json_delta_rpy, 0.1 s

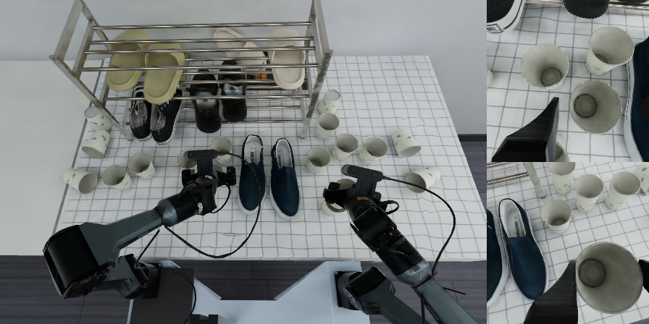R 233 -260 183, 58 -12 -81, -21 -98 0, 73. L 298 120 116, 59 6 -80, 11 -99 0, 98. Camera 1 -4 869, 41 3 -91, 4 -100 -2

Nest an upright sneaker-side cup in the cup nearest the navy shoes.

{"right": {"grip": 0.71}, "left": {"grip": 1.00}}
